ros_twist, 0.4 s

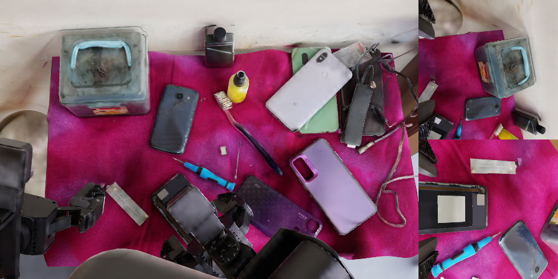R 233 43 2, 36 37 -85, 70 -71 -1, 82. L 269 230 158, 57 -9 -82, -15 -99 0, 82. Camera 157 7 912, 23 2 -97, 7 -100 0

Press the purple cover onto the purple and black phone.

right_twist: {linear: {x: -0.013, y: -0.014, z: 0.031}, angular: {x: 0.00, y: 0.00, z: 0.00}}
right_gripper: {position: 0.082}
left_twist: {linear: {x: 0.000, y: 0.000, z: 0.000}, angular: {x: 0.00, y: 0.00, z: 0.00}}
left_gripper: {position: 0.082}
